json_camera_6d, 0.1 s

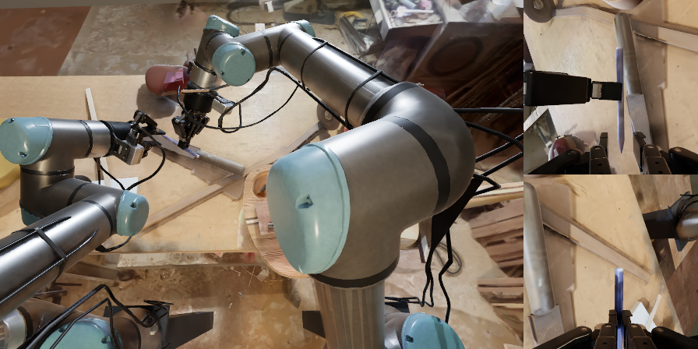R -216 -86 726, -43 78 46, -41 29 -87, 8. L -280 -99 703, 33 -14 93, -42 86 28, 30. Camera 757, 1 -45 -90
{"right": {"position": [-0.216, -0.086, 0.726], "rotation": [0.809, 0.555, -0.193, -0.406, 0.289, -0.867], "gripper": 0.008}, "left": {"position": [-0.280, -0.099, 0.703], "rotation": [0.846, 0.482, -0.228, -0.417, 0.865, 0.280], "gripper": 0.030}}

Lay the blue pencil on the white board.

{"right": {"position": [-0.216, -0.086, 0.727], "rotation": [0.809, 0.556, -0.193, -0.405, 0.289, -0.867], "gripper": 0.000}, "left": {"position": [-0.277, -0.100, 0.714], "rotation": [0.846, 0.482, -0.229, -0.418, 0.865, 0.278], "gripper": 0.030}}
